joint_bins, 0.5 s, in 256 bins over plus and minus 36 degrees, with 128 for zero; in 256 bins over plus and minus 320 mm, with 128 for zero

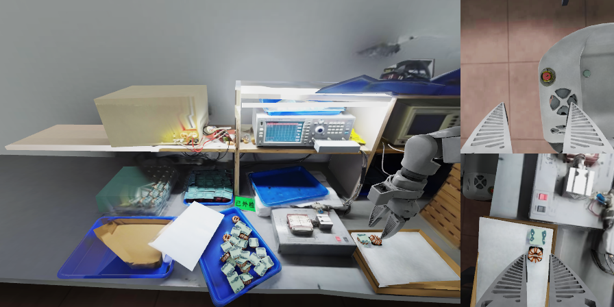R joints 69 -65 -153 -76 20 8 59, 489 -503 111, 1 1 -100, 99 11 1, 43. L joints 99 5 -1 -118 0 63 -1, 88 273 -229, 10 5 -99, -7 -100 -6, 119. Base. Camera 47 25 675, 87 0 -49, 0 -100 0

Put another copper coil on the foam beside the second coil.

129 128 127 127 127 126 129 95 128 128 128 128 128 128 128 253 128 128 128
